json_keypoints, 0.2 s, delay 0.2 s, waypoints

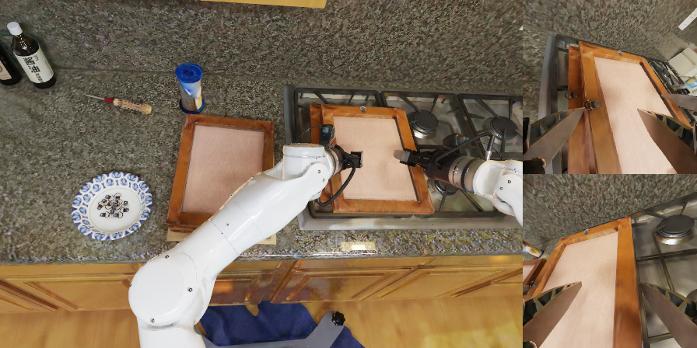R 630 -329 125, 70 26 -66, 1 -94 -35, 85. L 638 -139 123, 54 -55 -64, -36 -83 42, 85. Camera 151 199 878, 50 -14 -86, -10 -99 11
{"right": {"points": [545.7, -360.4, 204.9, 629.3, -280.0, 144.0, 630.6, -378.6, 106.8]}, "left": {"points": [573.7, -72.6, 199.9, 618.8, -182.9, 145.2, 657.2, -95.0, 101.3]}}

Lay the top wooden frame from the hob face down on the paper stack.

{"right": {"points": [546.3, -346.3, 212.6, 629.0, -263.1, 154.5, 633.7, -360.4, 116.2]}, "left": {"points": [567.7, -78.1, 207.4, 610.9, -190.8, 156.2, 651.0, -105.1, 109.8]}}
